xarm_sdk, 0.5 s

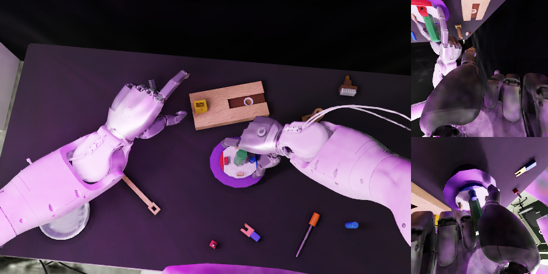R 430 -31 67, -13 11 -99, -65 -76 0, 92, tips -62 -44 199, -61 -155 198, -24 -78 97, -4 -79 90, 16 -86 80. L 518 138 226, 61 -54 -58, 69 -1 73, 79, tips -55 57 197, -55 150 197, -24 82 99, -5 83 92, 16 87 82. Camera 238 50 953, 26 3 -97, 11 -99 0
right.set_servo_cartesian([429.9, -31.0, 67.5, 179.9, 9.9, -40.6])
right.set_gripper_position(826)
right.move_thumb(-62.3, -43.8, 198.9)
right.move_index(-60.8, -155.5, 198.2)
right.move_middle(-24.5, -78.1, 96.7)
right.move_ring(-3.5, -79.3, 90.3)
right.move_little(15.7, -86.0, 80.0)
left.set_servo_cartesian([517.7, 138.5, 226.2, 128.7, 21.5, 64.7])
left.set_gripper_position(689)
left.move_thumb(-54.6, 57.1, 197.3)
left.move_index(-54.9, 150.4, 196.8)
left.move_middle(-24.4, 81.6, 99.0)
left.move_ring(-4.6, 82.8, 92.3)
left.move_little(15.7, 87.2, 81.8)

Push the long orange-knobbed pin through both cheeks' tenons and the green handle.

right.set_servo_cartesian([432.5, -32.9, 97.8, 180.0, 9.9, -40.7])
right.set_gripper_position(850)
right.move_thumb(-62.3, -43.9, 198.9)
right.move_index(-60.4, -154.6, 198.5)
left.set_servo_cartesian([517.8, 138.6, 226.2, 128.7, 21.5, 64.8])
left.set_gripper_position(703)
left.move_thumb(-54.6, 57.4, 197.4)
left.move_index(-54.6, 149.5, 196.9)
left.move_middle(-24.4, 81.7, 98.9)
